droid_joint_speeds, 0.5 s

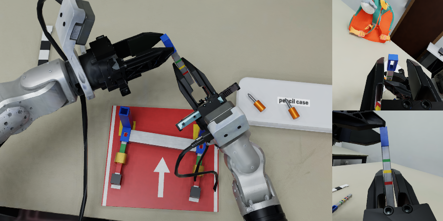R joints -35 -24 29 17 24 -27 16, 360 9 175, 61 72 32, 69 -69 22, 10. L joints -49 58 -37 -9 -93 10 -11, 360 40 229, 61 -79 0, -72 -56 41, 31. Camera 99 -29 689, 34 8 -94, 23 -97 0

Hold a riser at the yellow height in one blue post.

[0.00, 0.00, 0.00, 0.00, 0.00, 0.00, 0.00, 1.00, -0.07, -0.08, -0.03, 0.07, 0.02, 0.01, 0.03, 0.62]
